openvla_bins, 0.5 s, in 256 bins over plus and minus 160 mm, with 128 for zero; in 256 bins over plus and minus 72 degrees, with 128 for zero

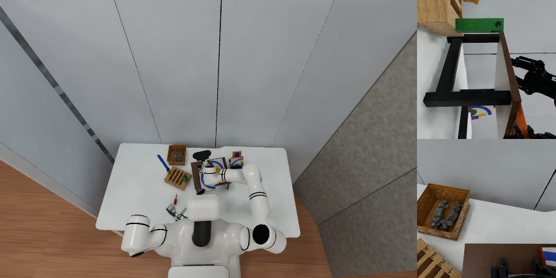R -25 160 1389, -10 -1 99, 98 -16 10, 40. L -30 304 1309, 57 -68 46, -1 -56 -83, 11. Camera 1384, -1 -55 -83

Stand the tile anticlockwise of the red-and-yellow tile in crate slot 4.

129 134 124 128 128 128 163 74 116 95 130 114 148 0
